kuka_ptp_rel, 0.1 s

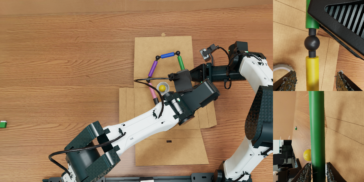R joints -9 112 75 -55 -67 -19, 365 -155 128, 13 91 -40, 21 -42 -88, 13. L joints -60 112 88 -30 -17 -71, 294 -160 132, 52 -33 -79, 15 -87 46, 40. Camera 20 33 895, 36 0 -93, -3 -100 -1

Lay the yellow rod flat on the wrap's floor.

R: PTP_REL {A1 0.00, A2 0.00, A3 0.00, A4 0.00, A5 0.00, A6 -0.06}
R: GRIP(0.0)
L: PTP_REL {A1 0.04, A2 0.04, A3 -0.06, A4 0.04, A5 0.02, A6 0.02}
L: GRIP(40.7)
